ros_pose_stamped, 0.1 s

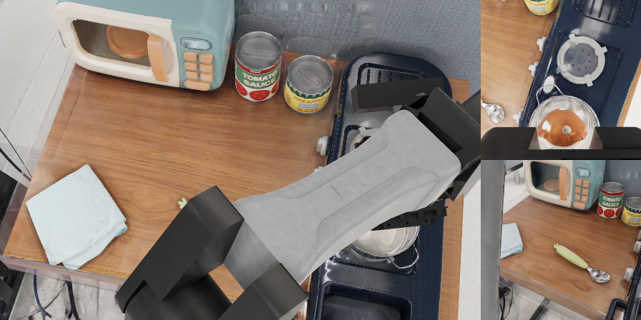R 267 -227 110, 31 11 -94, 28 -96 -2, 15. Camera -26 -103 822, 44 7 -90, 17 -99 0
pose: {position: {x: 0.2673, y: -0.2267, z: 0.1101}, orientation: {x: -0.976, y: -0.138, z: -0.165, w: 0.032}}
gripper: {position: 0.0153}

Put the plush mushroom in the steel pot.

pose: {position: {x: 0.2696, y: -0.2294, z: 0.0949}, orientation: {x: -0.976, y: -0.139, z: -0.168, w: 0.025}}
gripper: {position: 0.0151}
